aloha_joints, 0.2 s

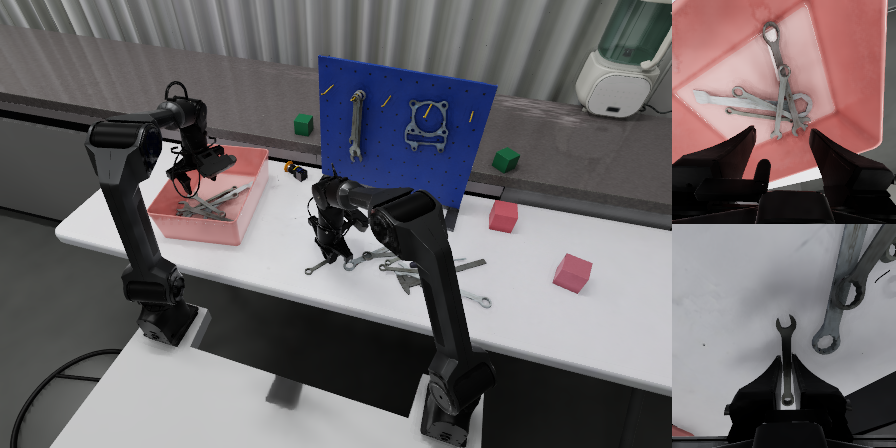R joints 50 126 -90 -2 58 89, 279 28 15, 1 -1 -100, -58 -82 0, 11. L joints 12 104 -75 8 66 117, 331 410 115, 0 14 -99, -93 36 5, 70. Camera -303 -180 765, 66 22 -72, 32 -95 0
[0.211, 1.818, -1.315, 0.132, 1.150, 2.047, 0.70, 0.870, 2.201, -1.563, -0.033, 1.016, 1.554, 0.11]

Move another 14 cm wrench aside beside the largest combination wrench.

[0.213, 1.862, -1.282, 0.061, 1.101, 2.045, 0.39, 0.875, 2.198, -1.555, -0.049, 1.009, 1.569, 0.26]
